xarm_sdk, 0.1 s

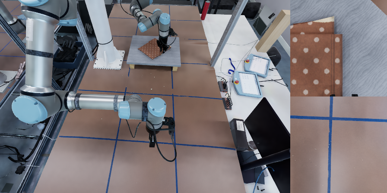R 430 -835 190, -5 -7 -100, 3 -100 7, 87. L 499 -11 133, 4 3 -100, 70 -71 0, 31. Camera 418 -1121 1002, -4 57 -82, 100 7 0
right.set_servo_cartesian([430.3, -835.1, 189.9, 176.2, 2.9, 1.4])
right.set_gripper_position(848)
left.set_servo_cartesian([499.0, -10.6, 133.1, 179.8, -2.8, 44.6])
left.set_gripper_position(298)

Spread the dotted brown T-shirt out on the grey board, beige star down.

left.set_servo_cartesian([498.4, -8.4, 129.5, 180.0, -2.8, 44.7])
left.set_gripper_position(273)
